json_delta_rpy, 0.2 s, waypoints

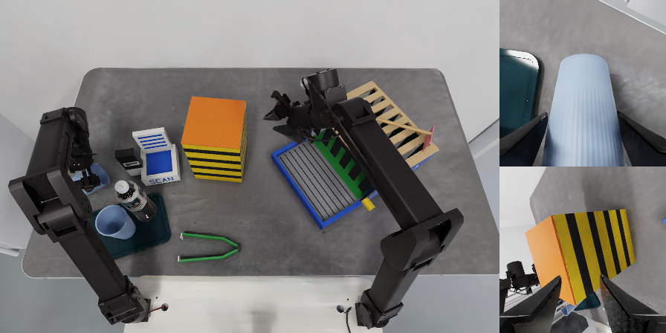R 427 -39 258, 31 68 -67, -29 -60 -75, 42. L 348 500 69, -23 27 -94, 87 49 -7, 73. Camera 2 8 893, 43 1 -90, 2 -100 0

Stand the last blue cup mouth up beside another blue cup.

{"right": {"position": {"x": 0.1, "y": 0.0, "z": 0.1}}, "left": {"position": {"x": -14.5, "y": -5.3, "z": 15.2}, "rotation": {"roll": -11.9, "pitch": -0.2, "yaw": 2.5}, "grip": 0.77}}
